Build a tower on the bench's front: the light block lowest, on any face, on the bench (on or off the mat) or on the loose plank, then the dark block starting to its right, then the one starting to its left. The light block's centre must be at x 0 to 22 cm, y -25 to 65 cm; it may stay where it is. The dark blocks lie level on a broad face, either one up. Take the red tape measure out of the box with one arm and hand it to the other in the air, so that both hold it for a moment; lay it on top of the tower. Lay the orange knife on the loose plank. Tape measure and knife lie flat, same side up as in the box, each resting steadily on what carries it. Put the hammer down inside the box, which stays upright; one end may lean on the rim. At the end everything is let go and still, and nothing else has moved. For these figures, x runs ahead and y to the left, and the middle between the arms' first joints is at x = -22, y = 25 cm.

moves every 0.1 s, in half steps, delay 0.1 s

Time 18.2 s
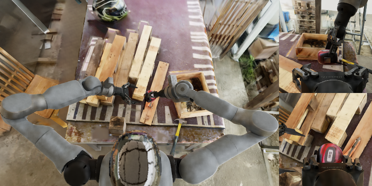C565 R513766368451582529587546519068e627688300 L504752365584553509516492402101e374670311

hold
L520512500502500502500
L540524503504500504500
L554530500
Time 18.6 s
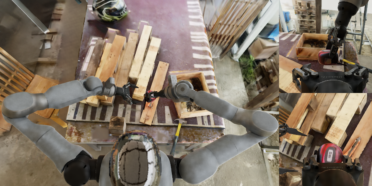C565 R513766368451582529587546519068e627688299 L507753365584554510516493402101e376670313

L556534500
L544530503
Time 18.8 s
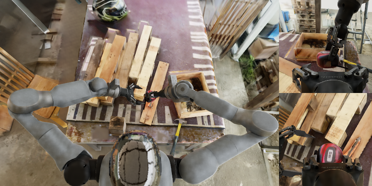C565 R513766368451582529587546519068e627688299 L513757365583554510516494401101e379670317

L531522506
L527516506
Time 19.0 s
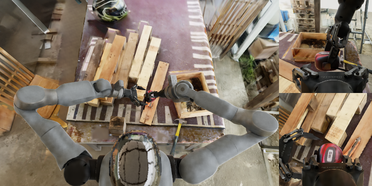C565 R513766368451582529587546519068e627688299 L517759365583554510516494401101e383672321

L526516504
L514510503500500500460
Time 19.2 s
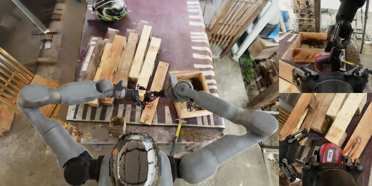C565 R513766368451582529587546519068e627688299 L520761366583554510516494401101e385672323

L502502504500500500460
L498500504500500500465
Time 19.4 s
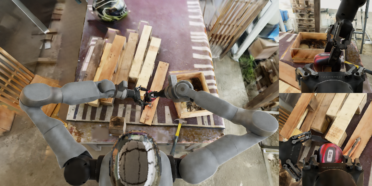C565 R513766368451582529587546519068e627688299 L521762366583554510516494401082e386673324

L502500498500500500484
L502500496500500500486
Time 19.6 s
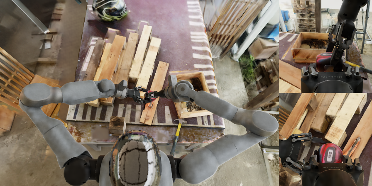C565 R513766368451582529587546519068e627688299 L521762367583554510516494401071e386673324

L502500496498500500486
L502500496498500500486
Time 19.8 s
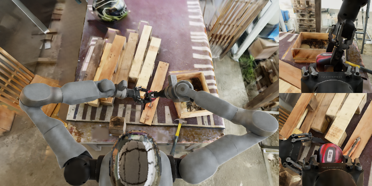C565 R513766368451582529587546519068e627688299 L521762367583554510516494402071e386673324

L502500496
L502500496
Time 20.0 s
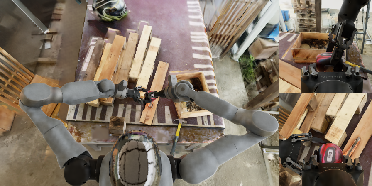C565 R513766368451582529587546519068e627688299 L521762367583555510516493402071e386673324

L502500496
L502500496
L502500496
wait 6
R498500502500500500517
R498500502500500500517
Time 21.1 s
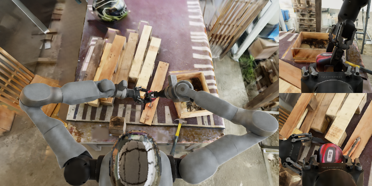C565 R513766368451582529587546518069e627688299 L521762366583555510516493402071e386673324

R500500500500500498513
R502504496 L495498514
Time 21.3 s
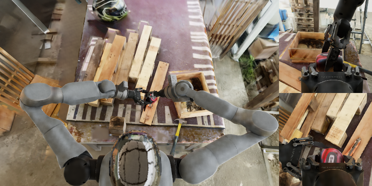C565 R513765369451582529587546518082e627688300 L522762364583555508515492401071e387673325

R502504496 L495498514
R502504496 L495498512
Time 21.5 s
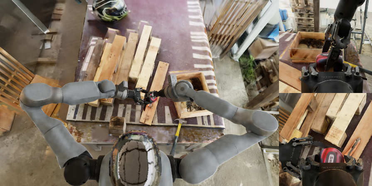C565 R513765369451582529587546518083e627688300 L522762365583555509515493401071e387673325

L497498508
R515476491 L498500504
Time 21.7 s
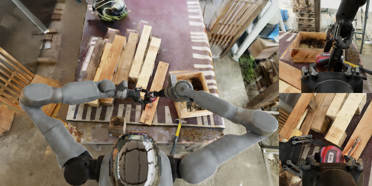C565 R513766369451582529587545518083e627688300 L521762366583555509516493402071e386673325

R529450484
R558450473500506496500
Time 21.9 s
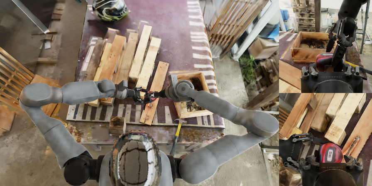C565 R515763367451583528587545518083e628688297 L521762366583555510516493402071e386673324

R581466458495512492500
R592510445489518487494 L477496482502502494490
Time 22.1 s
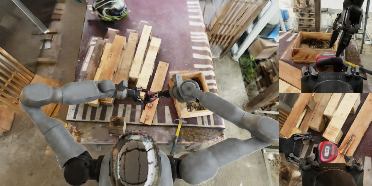C565 R522759363454584528589543515083e631687291 L521762366583555510516493402071e386673324

R594546443485524483494 L453494466503504490490
R593564437483524483491 L425498438503504484490
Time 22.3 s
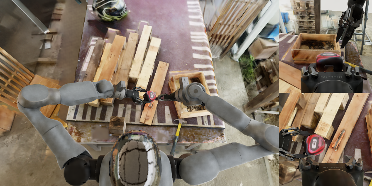C565 R532761358461588528592539506081e634688283 L518761365585552510515494401071e382674321

R594562439485524483494 L414492420502506478490
R591568437483526481491 L403494413500508476490
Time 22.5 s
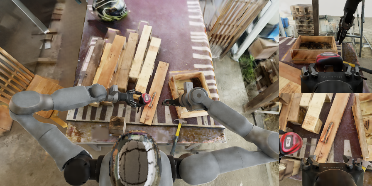C565 R543768352470592526595532496075e635690276 L509760359588546510513495401071e374677313

R585574433481526481494 L403490415502508476490
R573586432481526481491 L403494419504506478490
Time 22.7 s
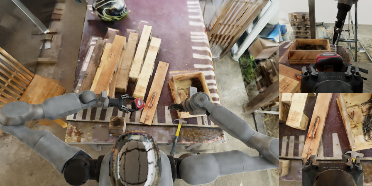C565 R552775346479595523596525485071e636692270 L499759350592538507510495401071e365681302

R565596433481526481494 L403500419504506476490
R545604432481524481492 L408508423502506476490
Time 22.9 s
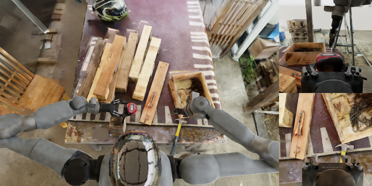C565 R560784340487597518595517474066e637694267 L488758342595529505507497400071e359686289

R533606435481524481494 L406520429502504478490
R518588446483516487494 L426520446501502484490e485532431
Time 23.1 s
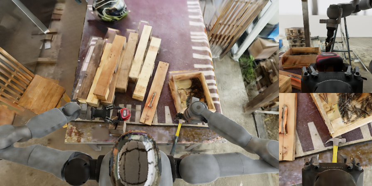C565 R565794334496599513593509464061e637694269 L479758334598520503504498400071e355690279

R513568461487512489500e496516530 L443522460499502490490
R509536481496506494500e497516514 L473508482502502494490
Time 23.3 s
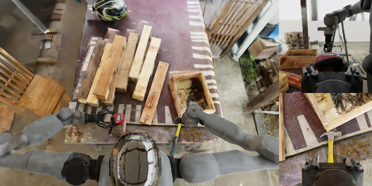C565 R567802329501600508591503459058e636695272 L471760328599515502503498400071e354693273

R501512492 L492506497
hold
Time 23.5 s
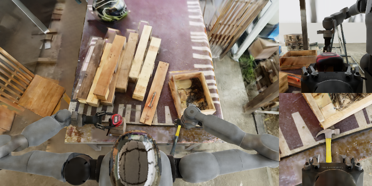C565 R567805327502600507591501458057e636696274 L469761327599514502503499400071e353693271

hold
hold
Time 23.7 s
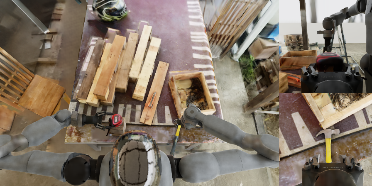C565 R568805327502600507591501458057e636696274 L469761327599514502503499400071e353693272

R500532502 L502512498
R502562502498498500500 L500522500498498498490
R508570495 L498526502
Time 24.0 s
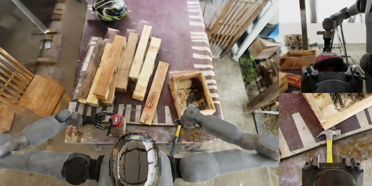C565 R567809328502600508591502458057e636697275 L469762327599513502503498400071e354693273

R508562499 L498522500
R506552502 L500518500
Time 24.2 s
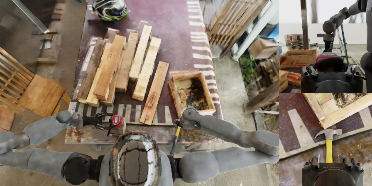C565 R567815328502600507591501459057e635698279 L469764327599513503503498400071e354693276

R504548500 L500516498
R504528500500502500460e498516506 L500510498498500502519e500508500
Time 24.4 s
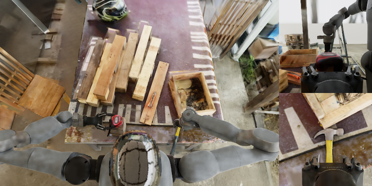C565 R568820328502600507591501459057e634699281 L469766327599513503503498400071e354693277

R504510498498502500460e500512496 L500504498498500502519e500508494
R504502500500500500461 L502500498500502500515
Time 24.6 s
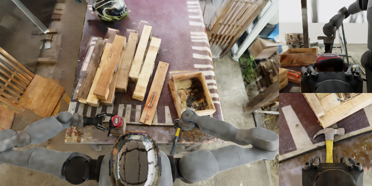C565 R568823328502600506591501458036e634700282 L469767328599513504504497400079e354693277

R504502502500500498480 L502502496500502500505
R502502500500500498489
